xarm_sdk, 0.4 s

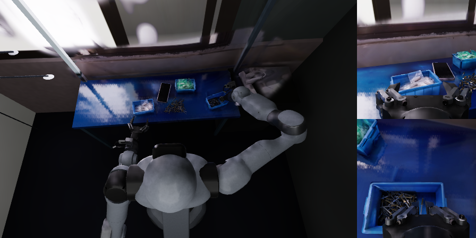R 576 -355 31, 41 14 -90, 33 -94 0, 14. L 416 205 106, 95 -16 -25, -17 -98 -1, 90. Camera -39 -19 1201, 37 -2 -93, -4 -100 0
right.set_servo_cartesian([576.4, -355.1, 30.6, 179.8, -26.0, 19.5])
right.set_gripper_position(130)
left.set_servo_cartesian([416.5, 204.9, 106.1, -177.9, -75.3, -12.0])
left.set_gripper_position(850)

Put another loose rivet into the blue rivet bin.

right.set_servo_cartesian([569.4, -328.8, 60.3, 180.2, -25.9, 23.2])
right.set_gripper_position(124)
